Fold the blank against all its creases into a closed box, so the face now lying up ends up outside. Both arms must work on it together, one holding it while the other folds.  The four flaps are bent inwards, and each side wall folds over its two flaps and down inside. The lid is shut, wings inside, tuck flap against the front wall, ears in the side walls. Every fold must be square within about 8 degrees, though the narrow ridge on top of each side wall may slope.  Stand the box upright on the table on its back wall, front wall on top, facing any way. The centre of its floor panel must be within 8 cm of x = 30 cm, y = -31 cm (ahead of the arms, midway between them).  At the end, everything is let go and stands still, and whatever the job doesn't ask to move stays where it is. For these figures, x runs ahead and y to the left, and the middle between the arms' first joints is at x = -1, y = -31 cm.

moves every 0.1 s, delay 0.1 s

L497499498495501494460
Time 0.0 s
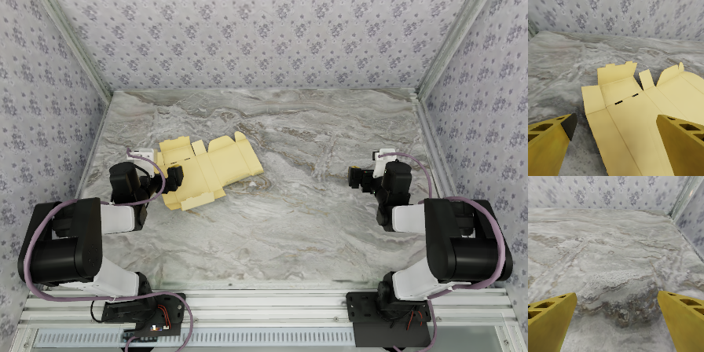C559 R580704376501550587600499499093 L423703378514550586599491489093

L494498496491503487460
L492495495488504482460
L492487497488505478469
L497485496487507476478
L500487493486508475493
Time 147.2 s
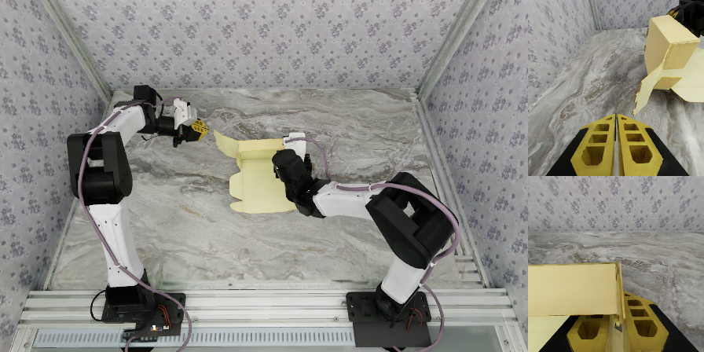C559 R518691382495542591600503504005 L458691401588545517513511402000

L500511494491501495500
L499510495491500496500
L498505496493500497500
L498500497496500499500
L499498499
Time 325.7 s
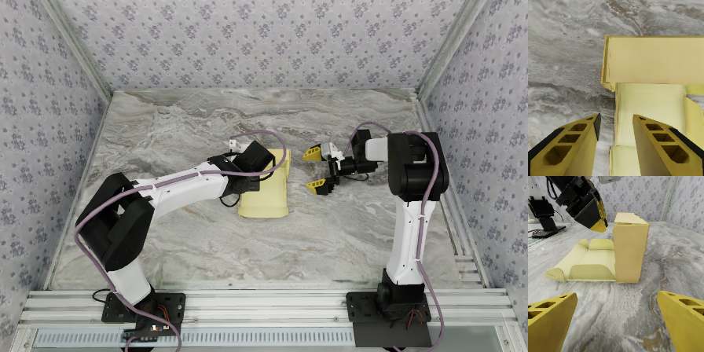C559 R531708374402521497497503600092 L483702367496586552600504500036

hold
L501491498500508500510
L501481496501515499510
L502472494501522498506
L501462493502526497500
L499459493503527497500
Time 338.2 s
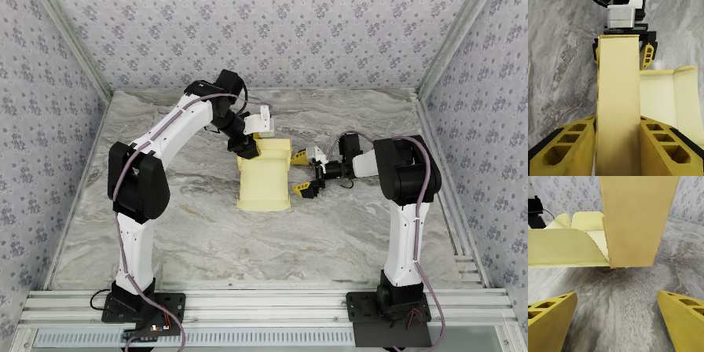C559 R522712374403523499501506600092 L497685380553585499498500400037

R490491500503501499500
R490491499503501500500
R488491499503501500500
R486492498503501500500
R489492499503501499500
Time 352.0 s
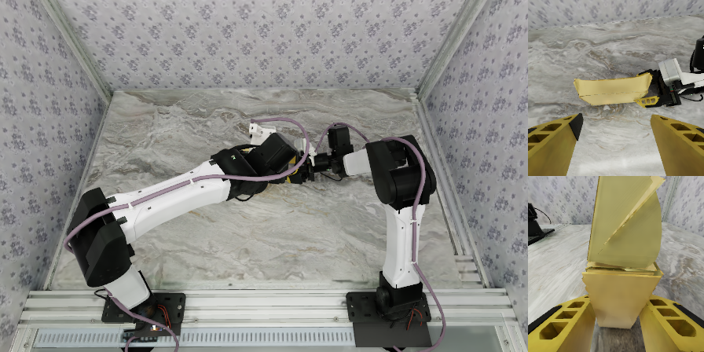C559 R513706377403523499500503600042 L499675364507574567599502487080

L499518512
L498523514
L498526516499498501500
L498531517498498502500
L499529514498498503500
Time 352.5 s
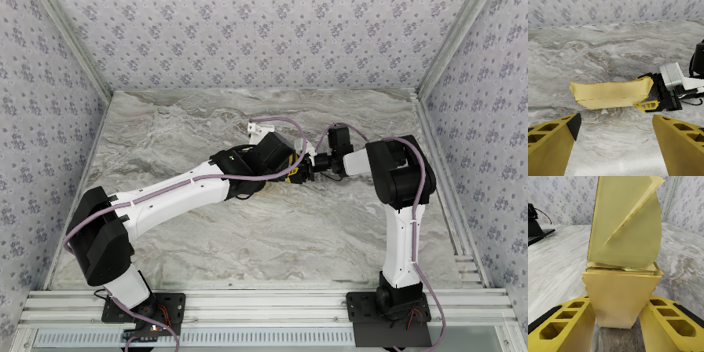C559 R513706377403523499500503600042 L499676366509573568599499487083

L499528514498499503500
L499525513498499503500
L498524514497499503500
L498524513497498503500
L498522513497499503500
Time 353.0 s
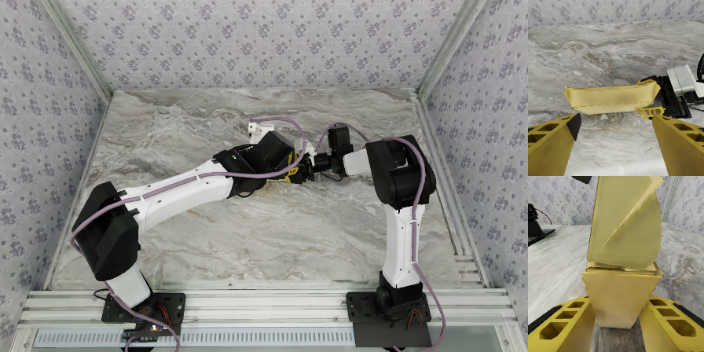C559 R513706377403523499500504600042 L499680370509572569599499488083

L499519513497499502500
L499518515498499502500
L500517513498499502500
L501515511
L501513509
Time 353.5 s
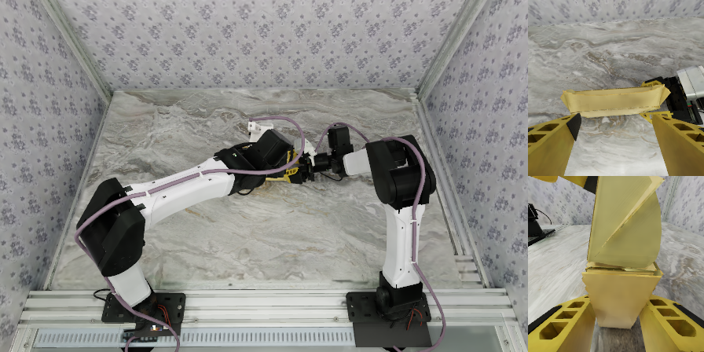C559 R513706377403523499500504600042 L498683372508573568599500489083

L501512508
L501512508
L500512508
L500510507
L501503505
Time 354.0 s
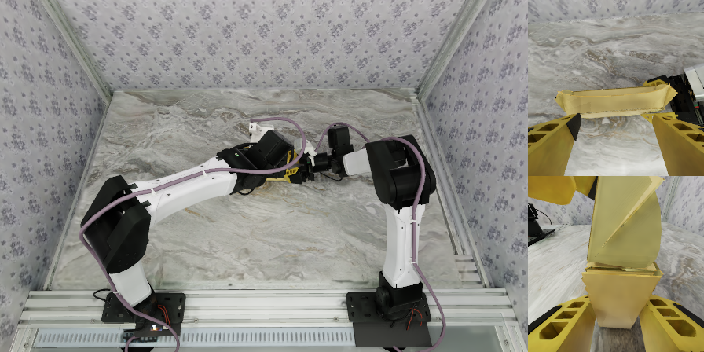C559 R513706377403523499500504600042 L498685373507574567599501489083

L503497503
L503496502
hold
hold
L499502499
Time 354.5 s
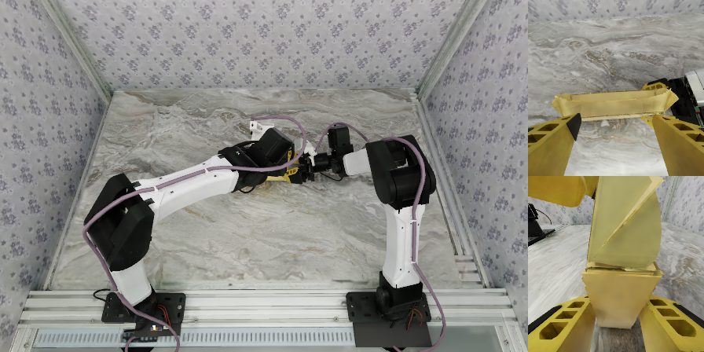C559 R513706377403523499500504600042 L499686375507574567599501489083

L500502499
L499502499
L499502499
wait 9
L499502501
L500503504
L500503506
L500504508
L500502509
L501499510
L503496508
L503495507
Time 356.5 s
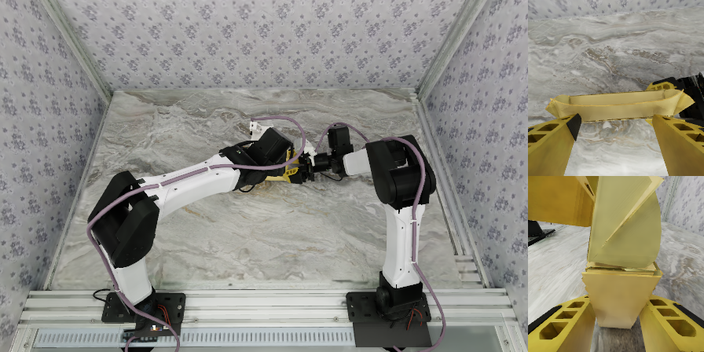C559 R513706377403523499500504600042 L498688376505575566599503489083

L504494505
L504493505
L504493505
L504493505
L503494505
L502496504
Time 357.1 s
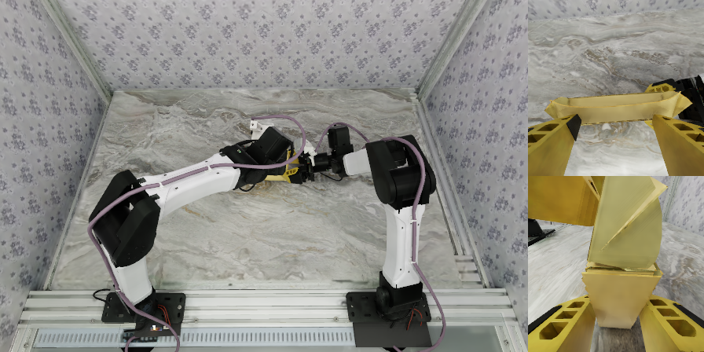C559 R513706377403523499500504600042 L498688377506575566599502489083

L501498502
hold
hold
hold
hold
R500499500
R500499500
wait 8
L499502501498499500500
L499502502496499501500
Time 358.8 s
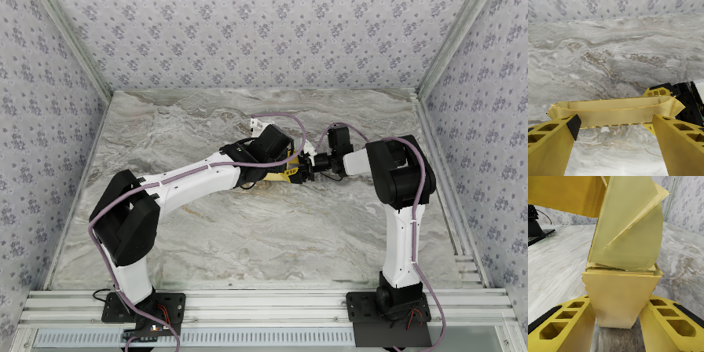C559 R513706377403523499500504600042 L499687378507574567599501489083

L499504503495498501500
L496506502493498502500
L493510500492498502500
L492511499491498502500
L492510496492498502500
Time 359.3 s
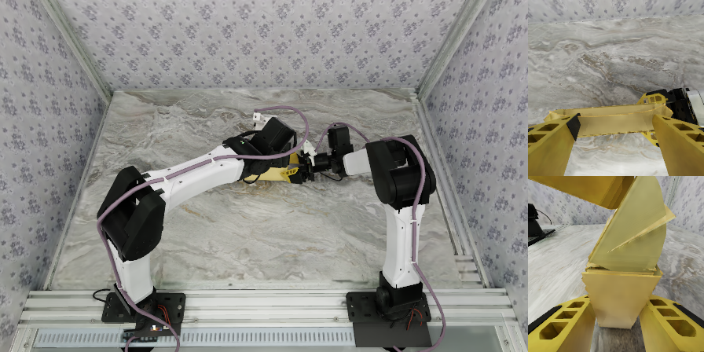C559 R513706377403523499500504600042 L501686381507576565599500489083

L493508495493498502500
L493507494495498502500
L494507494496498502500
L494507495496498502500
L494506496497499501500
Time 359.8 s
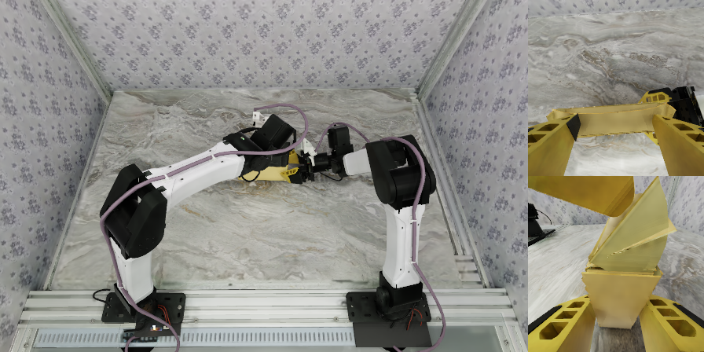C559 R513706377403523499500504600042 L500687381506578562599501490083

L496504497
L497502499
L498501499
L499501499
L499501499
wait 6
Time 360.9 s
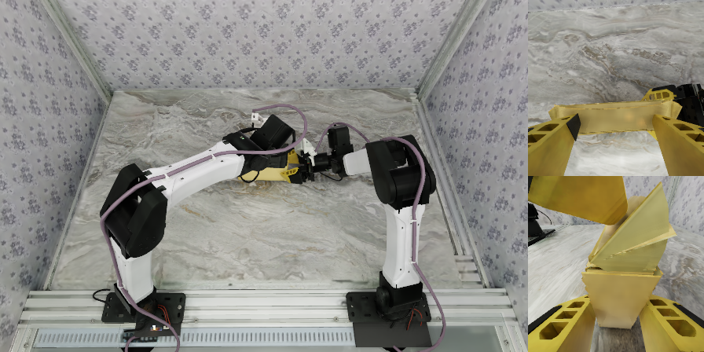C559 R513706377403523499500504600042 L499688380505580560600501491083

hold
hold
hold
hold
L500500502497500500500
L500501503493500500500
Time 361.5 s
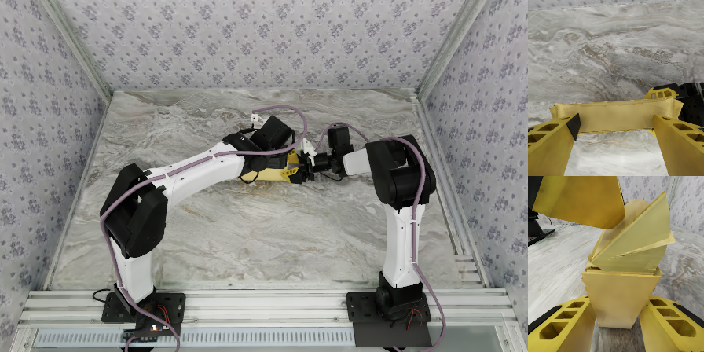C559 R513706377403523499500504600042 L499689380505580560600501490083

L500502504490499501500
L503503506489499501500
L503507503489499501500
L502510499488499502500
L501510498490499501500
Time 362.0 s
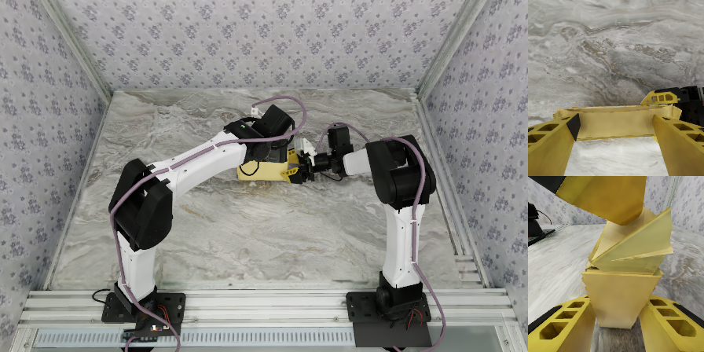C559 R513706377403523499500504600042 L498689382504585552600500492083

L501508499493499501500
L501507499495499501500
L502506500
L503505501
L503505502
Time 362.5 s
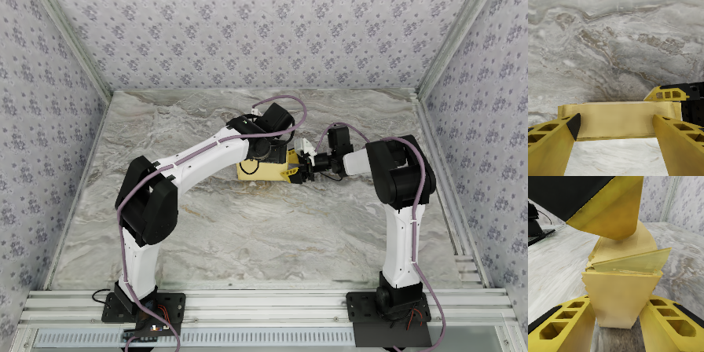C559 R513706377403523499500504600042 L498692381503589546600501492083

L503506502
L503507502
L502507502
L503506502
L503506502
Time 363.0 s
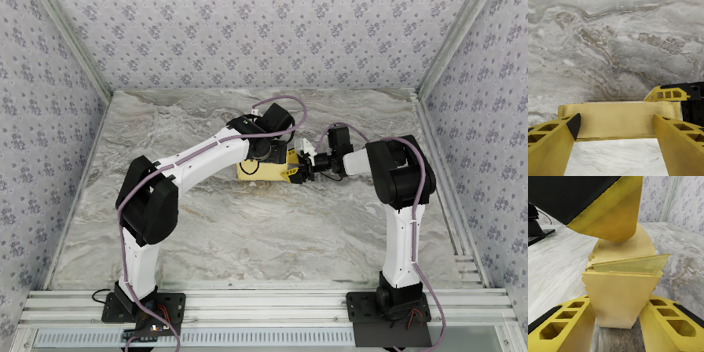C559 R513706377403523499500504600042 L498692381503589546600501492083

L502506502
L503506502
L503506502
L502505502
L500500500500500500500
L500500500
hold
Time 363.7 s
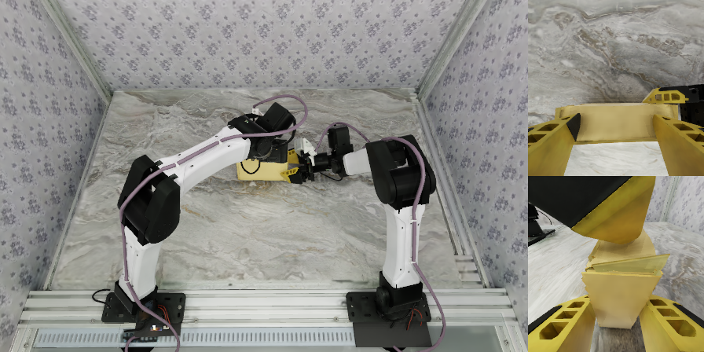C559 R513706377403523499500504600042 L499692382503589546600500493083

hold
L500489496
L500477493
L492474489503506499500
L486473487506511498500
L478474484509518497500
L476467487513522496500
L478466492516524494500
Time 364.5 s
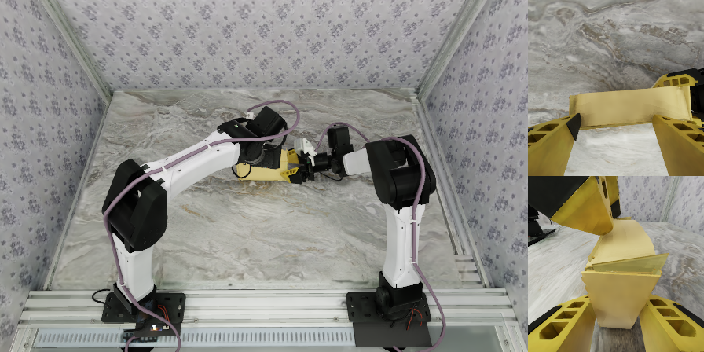C559 R513706377403523499500504600042 L492692377505589544599502485083

L484463497519526492500
L488464497520528491500
L490464497520528490500
L492468495520529489500
L494470494519529487500
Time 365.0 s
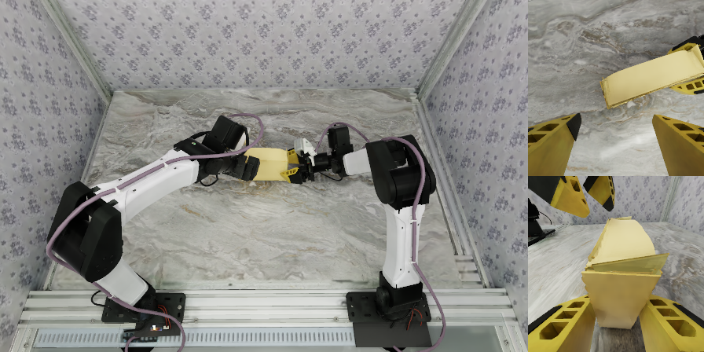C559 R513706377403523499500504600042 L480689372521585549592500460083

L495473492519530487500
L496473491519530486500
L497472489519531486500
L497472488520531486500
L498472488520531487500
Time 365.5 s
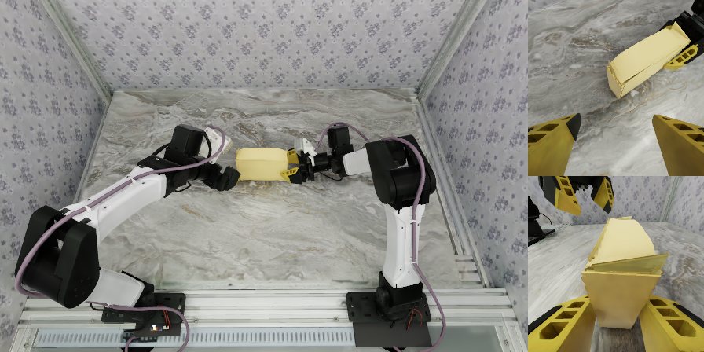C559 R513706377403523499500504600042 L471690368544577547578494437083

L500473487519529488500
L503473488518526490500
L507474489516520492500
L507475490515517493500
L505476490515515493500
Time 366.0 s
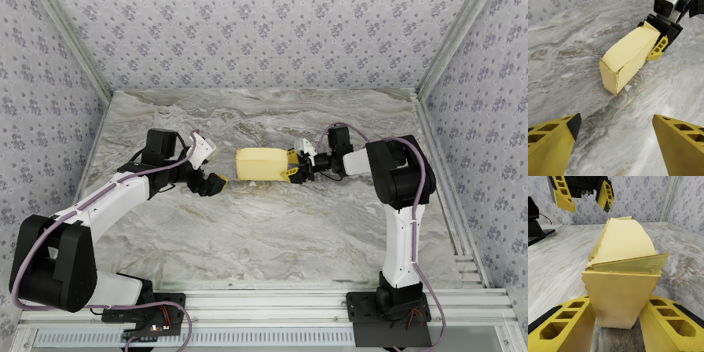C559 R513706377403523499500504600042 L468690365561569540561492421083

L501478491514514493500
L499479491514514493500
L500480490513514494500
L501481489512513494500
L504484489510511495500
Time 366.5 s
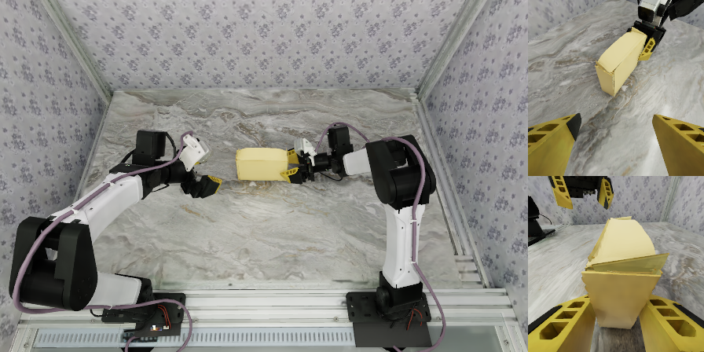C559 R513706377403523499500504600042 L465688364568563537552495415083

L505486489508509496500
L506487490507507497500
L505488491506506497500
L504488492506505497500
L504489492505504498500
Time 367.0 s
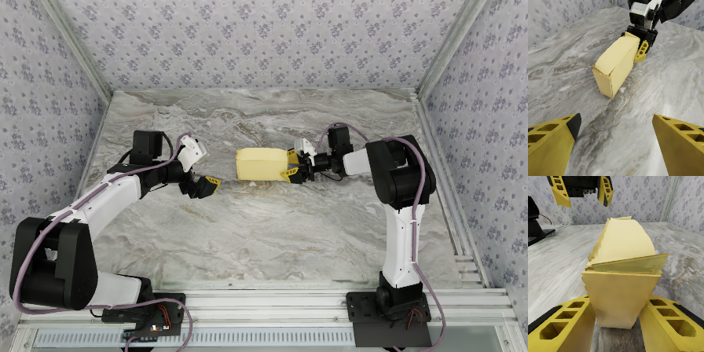C559 R513706377403523499500504600042 L466687363571560536547497412083

L503489494505503498500
L503489497505502498500
L502494498503502499500
hold
hold
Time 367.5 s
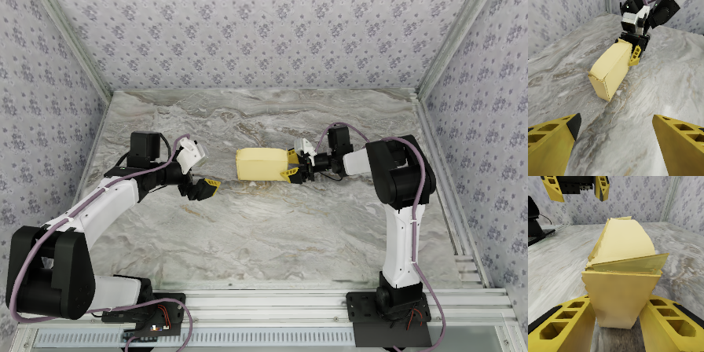C559 R513706377403523499500504600042 L466684361574557536544499410083

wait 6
R500493496
R500487493
R500486481
R498486470
R496486462501498503500
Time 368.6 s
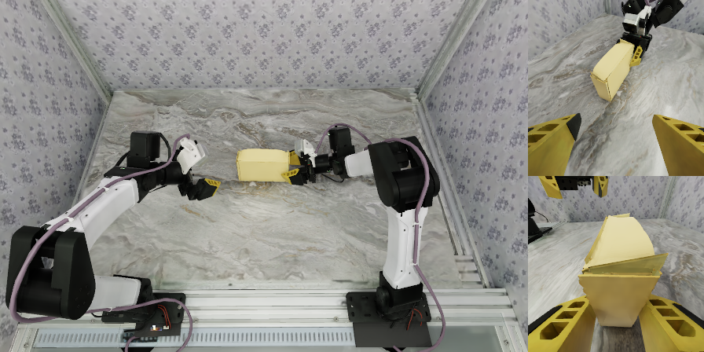C559 R514706375404527502503505600042 L467684361574557536543500410083

R494485464502497504500
R492484473504496505500
R490485477504495505500
R491485480504495505500
R491486479504495505500
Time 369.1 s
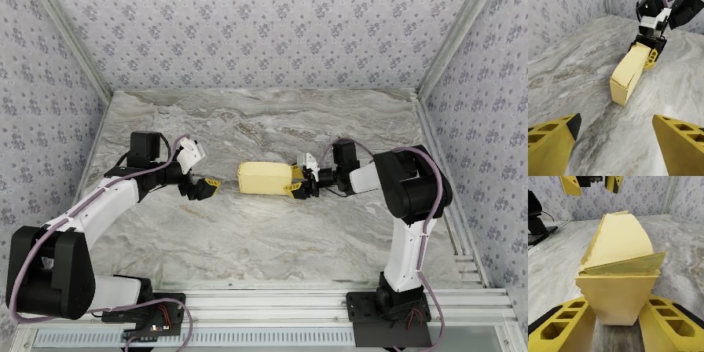C559 R516706364404528503505506600041 L467684361574557536543500410083

R491486480503495505500
R491486482503495505500
R492486486503495505500
R492488487503495505500
R492490487503495505500
